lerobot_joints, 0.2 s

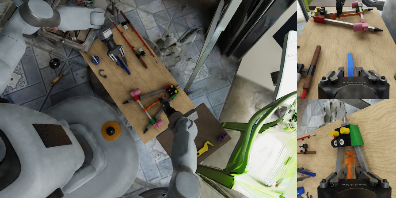R joints -3 65 -89 57 142 -28 -10, 487 -9 177, 7 69 -72, -10 -72 -69, 21. L joints 11 -47 81 -39 -55 -38 56, 439 262 172, 1 -74 -67, -100 -2 1, 29. Camera 279 -181 1424, 13 17 -98, 81 -58 0
{"right_j1.pos": -3.1, "right_j2.pos": 64.5, "right_j3.pos": -89.2, "right_j4.pos": 57.1, "right_j5.pos": 142.3, "right_j6.pos": -28.4, "right_j7.pos": -9.6, "right_grip.pos": 20, "left_j1.pos": 11.4, "left_j2.pos": -47.4, "left_j3.pos": 80.6, "left_j4.pos": -38.6, "left_j5.pos": -54.5, "left_j6.pos": -38.0, "left_j7.pos": 56.4, "left_grip.pos": 28}

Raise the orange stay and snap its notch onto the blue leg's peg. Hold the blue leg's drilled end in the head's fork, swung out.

{"right_j1.pos": -3.1, "right_j2.pos": 64.5, "right_j3.pos": -89.2, "right_j4.pos": 57.1, "right_j5.pos": 142.3, "right_j6.pos": -28.4, "right_j7.pos": -9.7, "right_grip.pos": 17, "left_j1.pos": 12.7, "left_j2.pos": -47.2, "left_j3.pos": 77.6, "left_j4.pos": -38.4, "left_j5.pos": -52.5, "left_j6.pos": -37.5, "left_j7.pos": 56.8, "left_grip.pos": 24}
